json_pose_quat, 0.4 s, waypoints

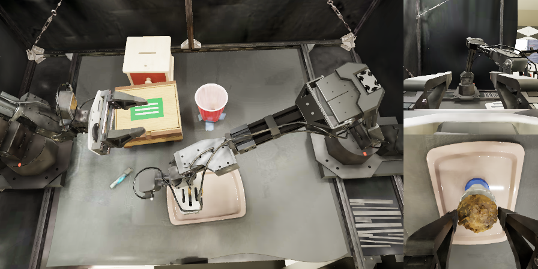R -135 -1 82, 0 -1 -100, 100 7 0, 50. L -15 99 287, -2 -95 32, -100 3 1, 62. Camera -319 -28 818, 43 0 -90, -3 -100 -1
{"right": {"position": [-0.135, -0.001, 0.082], "rotation": [0.004, 0.681, 0.732, -0.006], "gripper": 0.050}, "left": {"position": [-0.015, 0.099, 0.287], "rotation": [0.584, 0.411, -0.415, 0.564], "gripper": 0.062}}

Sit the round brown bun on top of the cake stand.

{"right": {"position": [-0.132, 0.000, 0.082], "rotation": [0.001, 0.679, 0.734, -0.005], "gripper": 0.041}, "left": {"rotation": [0.583, 0.412, -0.416, 0.563]}}
